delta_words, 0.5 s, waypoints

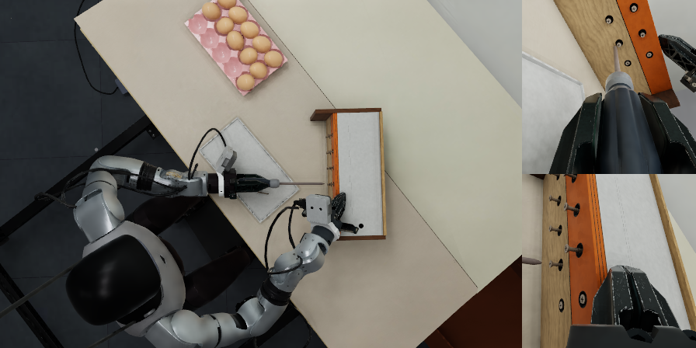R 183 1091 -10, 47 49 74, 81 -58 -13, 0. L 4 1154 23, 100 8 1, 8 -91 -42, 26. Camera 1221, 0 100 4, 100 0 0

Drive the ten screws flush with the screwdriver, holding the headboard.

R left 5 down 15 near 4 tipnear 2 tipleft 3 L up 3 near 1 cw 1 tipright 1 close 26
